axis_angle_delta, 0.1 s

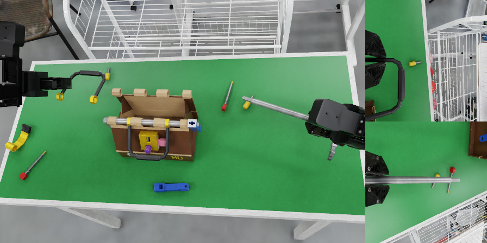R 507 -344 153, 47 41 -78, 88 -30 37, 14. L 571 267 209, 52 -10 -85, -11 -99 5, 8. Camera 157 -198 915, 40 19 -90, 10 -98 -16

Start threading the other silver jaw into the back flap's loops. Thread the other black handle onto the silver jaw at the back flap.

right position: 0.7 1.7 1.1; rotation: -0.17 -0.81 0.56 6.0; gripper: 0.0
left position: 0.7 -3.2 2.0; rotation: -0.16 0.85 0.51 2.9; gripper: 0.0
